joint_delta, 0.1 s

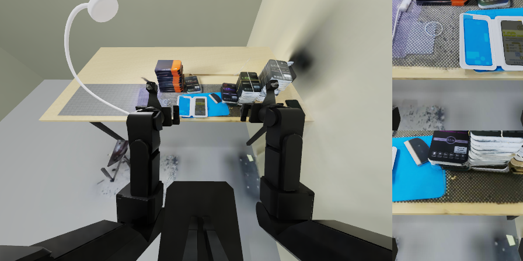R joints -4 4 1 -123 -3 -3 79, 519 -210 198, 74 0 -67, 0 -100 0, 99. L joints 2 2 -8 126 -6 5 -81, 499 163 207, 74 0 -67, 0 -100 1, 99. Torso joints 26. Base. Camera 219 26 561, 49 1 -87, 1 -100 -1

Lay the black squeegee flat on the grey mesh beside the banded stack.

R500500500500500500500499 B510501500
